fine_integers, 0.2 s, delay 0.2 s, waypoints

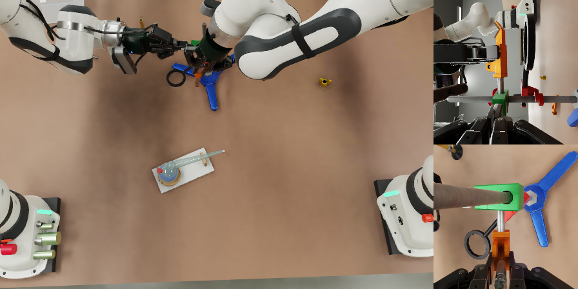R 363 28 175, 4 37 -93, -14 -92 -37, 22. L 453 72 168, -20 -98 4, 0 -4 -100, 6. Camera -185 -6 1067, 34 0 -94, -5 -100 -2
36253,2797,17544,-27580,2056,-121,2198,45251,7184,16825,-2089,-20759,21591,564

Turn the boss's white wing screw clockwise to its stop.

38839,2460,17344,-27587,2012,-98,0,45051,7194,16825,-2042,-20735,21593,0
